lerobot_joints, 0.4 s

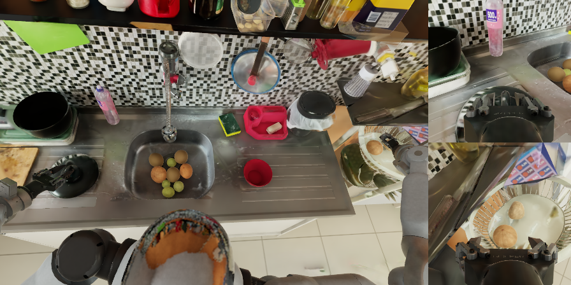R joints 33 20 -66 61 131 -37 36, 656 -691 305, 65 -26 -71, -61 -74 -28, 92. L joints 147 -59 -97 -111 -53 12 42, 261 543 176, 83 -17 -53, -19 -98 0, 40. Camera -2 -3 1113, 50 2 -87, 23 -97 11
{"right_j1.pos": 32.5, "right_j2.pos": 20.1, "right_j3.pos": -66.4, "right_j4.pos": 61.4, "right_j5.pos": 131.4, "right_j6.pos": -37.2, "right_j7.pos": 36.1, "right_grip.pos": 91, "left_j1.pos": 147.3, "left_j2.pos": -58.8, "left_j3.pos": -97.1, "left_j4.pos": -111.3, "left_j5.pos": -52.5, "left_j6.pos": 11.8, "left_j7.pos": 42.5, "left_grip.pos": 39}

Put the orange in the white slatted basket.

{"right_j1.pos": 32.6, "right_j2.pos": 19.3, "right_j3.pos": -67.4, "right_j4.pos": 72.6, "right_j5.pos": 133.0, "right_j6.pos": -39.3, "right_j7.pos": 41.9, "right_grip.pos": 92, "left_j1.pos": 151.6, "left_j2.pos": -63.7, "left_j3.pos": -104.4, "left_j4.pos": -113.0, "left_j5.pos": -55.2, "left_j6.pos": 12.8, "left_j7.pos": 48.4, "left_grip.pos": 39}
